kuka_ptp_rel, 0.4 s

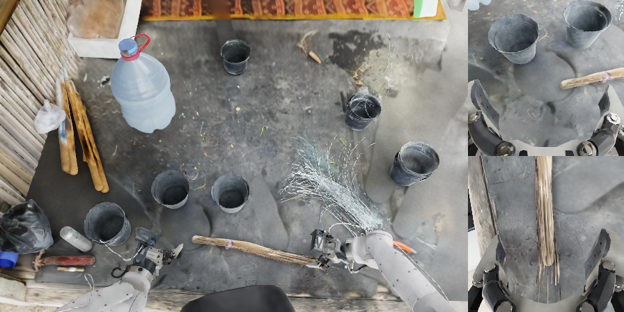R joints -56 -18 21 -87 -48 -50 2, 351 -250 124, 12 74 -66, 96 -26 -11, 101. L joints 76 -15 -17 -124 24 34 17, 368 242 227, 86 -28 -42, -31 -95 0, 125. Camera 79 -3 1352, 47 2 -88, 2 -100 -1

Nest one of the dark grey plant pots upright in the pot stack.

R: PTP_REL {A1 1.98, A2 1.75, A3 0.86, A4 -0.78, A5 2.50, A6 -2.68, A7 2.11}
R: GRIP(126.2)
L: GRIP(126.2)
